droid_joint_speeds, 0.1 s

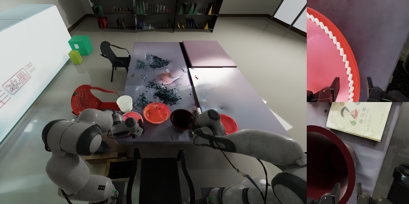R joints 21 -14 -3 -154 -3 160 95, 455 -223 194, 31 11 -94, -90 -29 -33, 30. L joints -4 9 -12 -149 57 166 2, 456 268 55, 28 11 -95, -90 -32 -30, 46. Camera -73 58 1096, 65 3 -76, 4 -100 0

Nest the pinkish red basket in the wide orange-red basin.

[0.00, 0.00, 0.00, 0.00, 0.00, 0.00, 0.00, 0.67, 0.01, -0.01, -0.02, 0.00, -0.05, -0.02, 0.04, 0.48]
